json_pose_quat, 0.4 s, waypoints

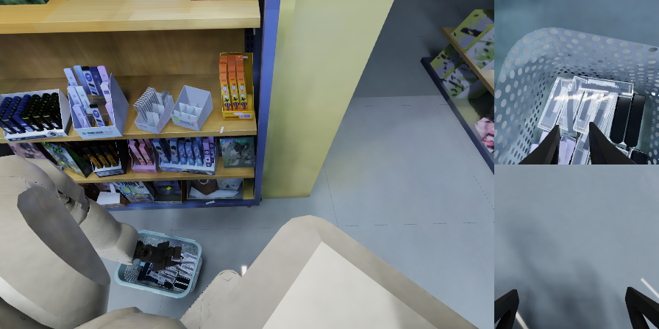R 473 -328 52, 77 -6 -63, 3 -99 13, 89. L 79 428 117, 38 -44 -82, -76 -65 0, 24. Base. Head 40 58. Camera 106 86 1156, 41 35 -84, 65 -76 0
{"right": {"position": [0.473, -0.328, 0.052], "rotation": [0.052, 0.902, 0.043, 0.427], "gripper": 0.089}, "left": {"position": [0.079, 0.428, 0.117], "rotation": [0.128, 0.867, -0.396, 0.275], "gripper": 0.024}, "base": [0.000, 0.000, 0.000], "head": [0.703, 1.016]}

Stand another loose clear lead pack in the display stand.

{"right": {"rotation": [0.050, 0.899, 0.045, 0.432]}, "left": {"position": [0.082, 0.436, 0.113], "rotation": [0.121, 0.869, -0.393, 0.276], "gripper": 0.031}, "base": [0.000, 0.000, -0.001]}
